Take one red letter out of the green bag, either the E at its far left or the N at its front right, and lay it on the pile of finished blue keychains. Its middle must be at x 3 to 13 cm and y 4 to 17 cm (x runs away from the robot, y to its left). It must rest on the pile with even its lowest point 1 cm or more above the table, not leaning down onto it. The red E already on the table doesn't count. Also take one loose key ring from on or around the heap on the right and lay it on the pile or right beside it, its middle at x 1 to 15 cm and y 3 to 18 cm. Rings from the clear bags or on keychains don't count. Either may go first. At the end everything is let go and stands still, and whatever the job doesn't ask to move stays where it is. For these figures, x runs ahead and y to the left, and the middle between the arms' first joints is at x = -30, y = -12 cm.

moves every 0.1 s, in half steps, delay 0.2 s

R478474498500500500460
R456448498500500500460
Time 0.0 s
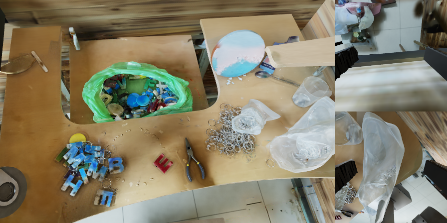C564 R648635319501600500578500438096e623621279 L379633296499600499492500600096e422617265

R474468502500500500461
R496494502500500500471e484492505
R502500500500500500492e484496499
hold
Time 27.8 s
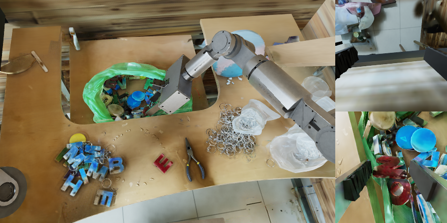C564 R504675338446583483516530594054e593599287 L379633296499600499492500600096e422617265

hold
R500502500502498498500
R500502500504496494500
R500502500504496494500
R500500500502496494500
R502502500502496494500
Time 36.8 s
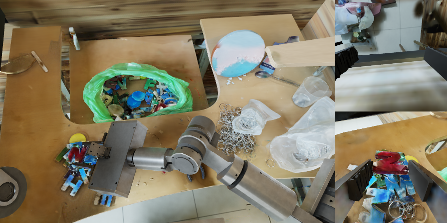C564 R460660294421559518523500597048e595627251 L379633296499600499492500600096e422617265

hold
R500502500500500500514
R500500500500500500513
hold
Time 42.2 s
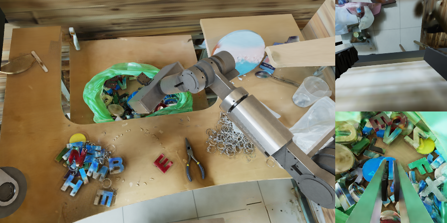C564 R495676352459584536563497578001e586610270 L379633296499600499492500600096e422617265

R500504500
R498506500
R498506502
R500504502e507500511
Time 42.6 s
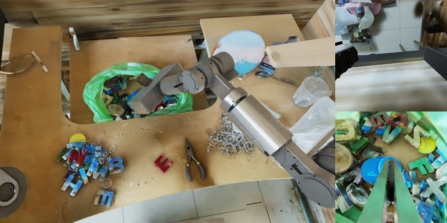C564 R495677352459584536563497578000e586610270 L379633296499600499492500600096e422617265

R500504500e507500509
R502504504
R500504502
R498504502
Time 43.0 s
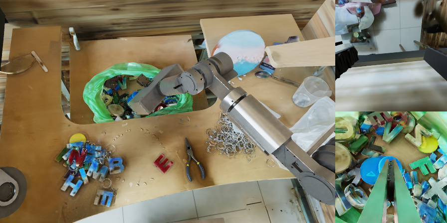C564 R495678352459584536563497578000e587609271 L379633296499600499492500600096e422617265

R498504500
R500504500
R500506502
R498506502
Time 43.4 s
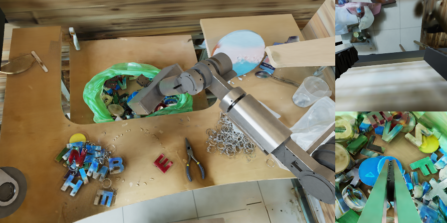C564 R494679352459584536563497578000e587609272 L379633296499600499492500600096e422617265

hold
R500502500
hold
R500504500
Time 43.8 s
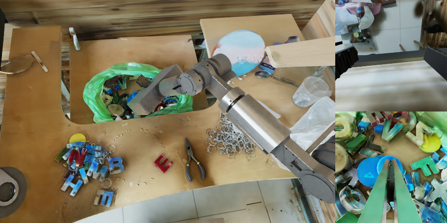C564 R494680352459584536563497578000e586609272 L379633296499600499492500600096e422617265

R500504500
hold
R500502500
R500504500
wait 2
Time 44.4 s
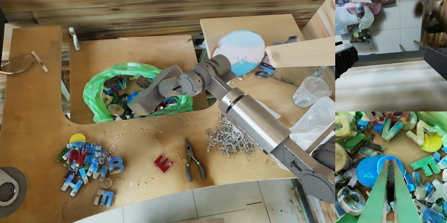C564 R494681352459584536563497578000e586609272 L379633296499600499492500600096e422617265

hold
R500498500
R502496498
hold
hold
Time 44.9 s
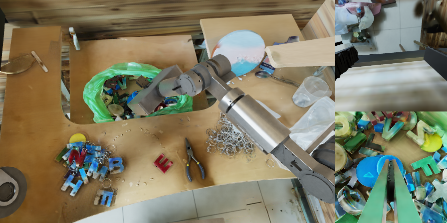C564 R494680352459584536563497578000e586609272 L379633296499600499492500600096e422617265

hold
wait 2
R498502502
R498504502
hold
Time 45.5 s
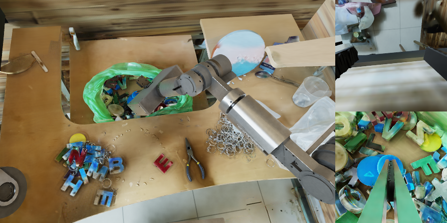C564 R494681352459584536563497578000e587609271 L379633296499600499492500600096e422617265

R500500498
R502500496
R502500494
R502502494
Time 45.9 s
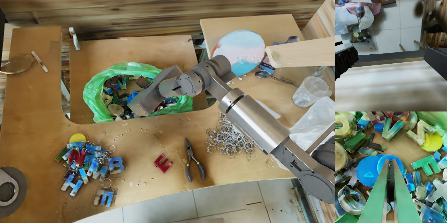C564 R494681352459584536563497578000e587609271 L379633296499600499492500600096e422617265

hold
hold
R500502498
hold
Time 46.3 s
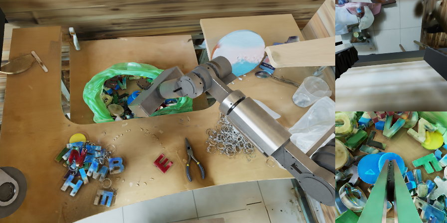C564 R495681351459584537563497578000e587610270 L379633296499600499492500600096e422617265

R502502496
R502500494
R502502496
hold
R502502498
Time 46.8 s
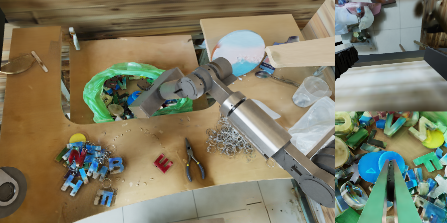C564 R495681351459584536563497578000e587611270 L379633296499600499492500600096e422617265

R500502496
R500502496
R502502496
R502502496
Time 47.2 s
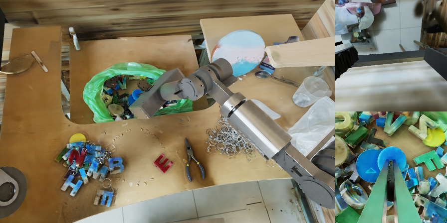C564 R495681350459584536563497578000e588611269 L379633296499600499492500600096e422617265

hold
hold
hold
hold
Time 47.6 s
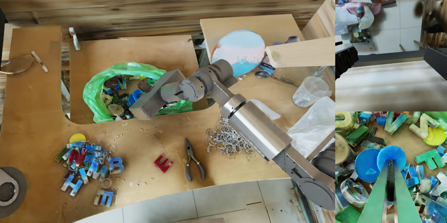C564 R495682350459584536563497578000e588612269 L379633296499600499492500600096e422617265

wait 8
R500498500
R500496500
R500496502
R500494502
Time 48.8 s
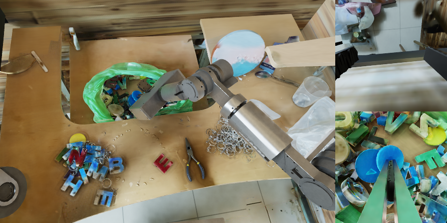C564 R496681350459584536563497578000e588612269 L379633296499600499492500600096e422617265

R500494500
R500494500
R500494500
R500496502
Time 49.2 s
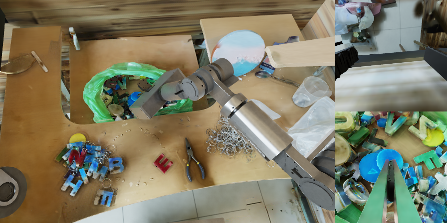C564 R496680350459584536563497578000e588612269 L379633296499600499492500600096e422617265

R500496502
R500494502
R500496500
R498496502
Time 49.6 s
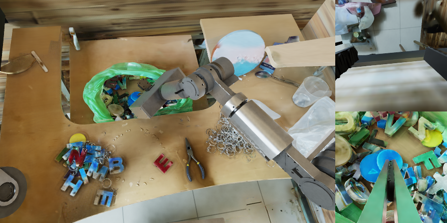C564 R496680350459584536563497578000e588612269 L379633296499600499492500600096e422617265

R498498504
R498496504502498498500
R498496504
R498496504e505494512
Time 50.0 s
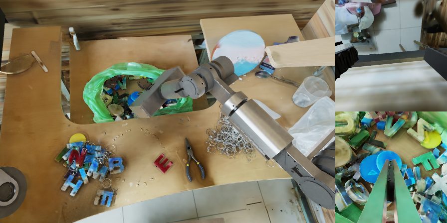C564 R495679350460584537562496578000e588611270 L379633296499600499492500600096e422617265

R498496504500496500500e505494514
R500498506
R498496506502498498500
R498496504
